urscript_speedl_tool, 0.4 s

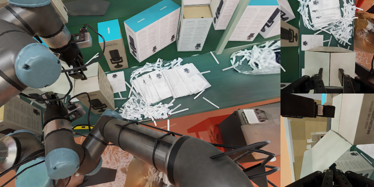R -380 488 275, -48 25 84, 12 97 -22, 1. L -270 481 356, 0 100 0, 17 0 -99, 41. Camera 749, -8 88 46, 100 9 0

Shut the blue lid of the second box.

speedl(in_tool([0.049, -0.045, -0.031, 0.00, 0.00, 0.00]), a=5) # right
rq_move(251) # right
speedl(in_tool([-0.020, 0.008, -0.193, 0.00, 0.00, 0.00]), a=5) # left
rq_move(133) # left
